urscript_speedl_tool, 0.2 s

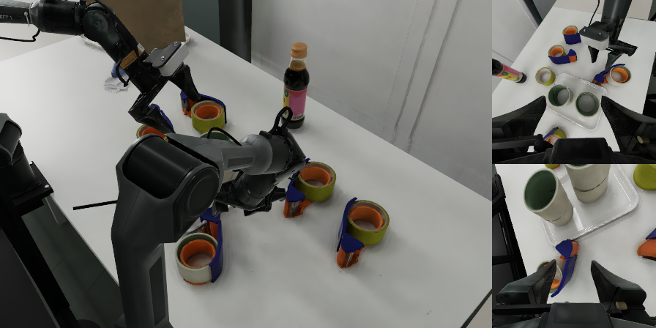R -27 652 561, -39 89 24, 90 32 29, 60. L -129 519 701, 59 80 -13, -41 15 -90, 99. Camera 749, 0 69 73, 100 0 0

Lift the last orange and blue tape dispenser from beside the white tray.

speedl(in_tool([0.047, -0.023, 0.001, -0.42, -0.88, -1.38]), a=5) # right
rq_move(102) # right
speedl(in_tool([0.000, 0.000, 0.000, 0.00, 0.00, 0.00]), a=5) # left
rq_move(0) # left
